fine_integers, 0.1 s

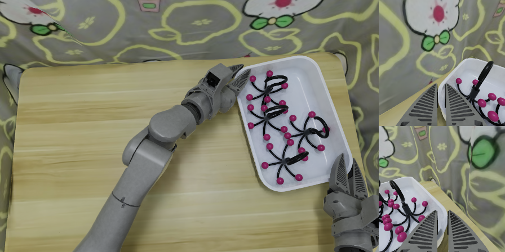R 412 -430 70, 81 -35 -46, -44 -89 -9, 23. L 681 -186 71, 60 -65 -46, -69 -71 9, 17. Camera 365 -17 777, 23 -1 -97, -5 -100 0
41164,-43020,7024,24765,-6505,15322,2287,68064,-18648,7078,22025,-8239,12739,1705

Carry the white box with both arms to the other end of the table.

41104,-42829,8763,24792,-6449,15382,0,68215,-18417,8801,22093,-8155,12782,0
